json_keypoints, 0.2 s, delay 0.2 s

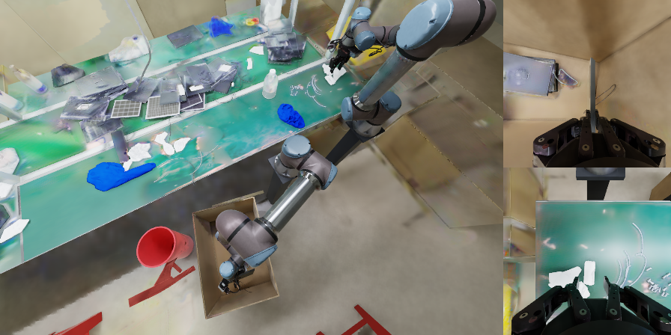R 392 -303 873, 0 0 -100, 0 100 0, 55. L -388 808 360, -25 5 -97, -96 11 26, 12. Camera -263 629 1728, 34 -17 -93, -46 -89 0
{"right": {"points": [391.9, -302.7, 993.5, 392.2, -340.6, 873.5, 392.2, -265.3, 873.4]}, "left": {"points": [-357.1, 802.4, 476.0, -402.8, 810.0, 364.2, -372.4, 806.5, 356.0]}}

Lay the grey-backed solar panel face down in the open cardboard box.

{"right": {"points": [391.9, -302.7, 993.5, 392.2, -340.6, 873.6, 392.2, -265.3, 873.4]}, "left": {"points": [-325.6, 787.9, 314.5, -400.6, 796.1, 220.6, -384.5, 791.6, 209.5]}}
